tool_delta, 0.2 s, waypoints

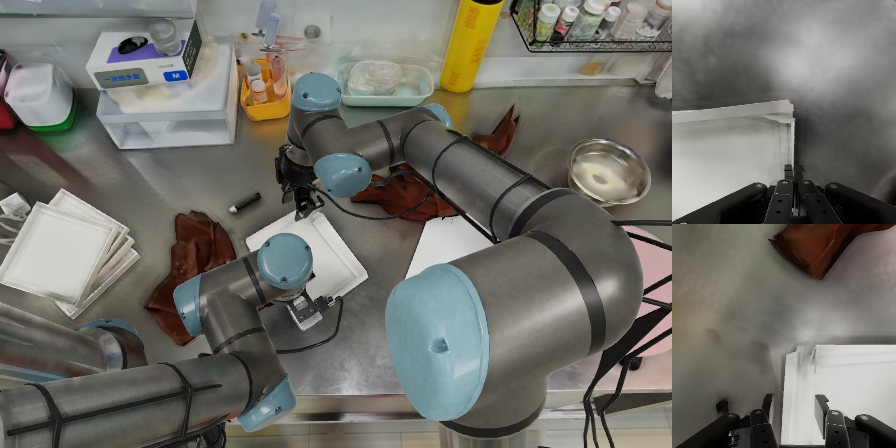R -76 881 488, -18 98 -12, 56 0 -83, 44. L -95 916 313, -12 98 17, -83 0 -55, 3. Camera 942, 1 89 45, 100 -1 0

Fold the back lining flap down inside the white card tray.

R500499500500501500501 L501503500512500497497
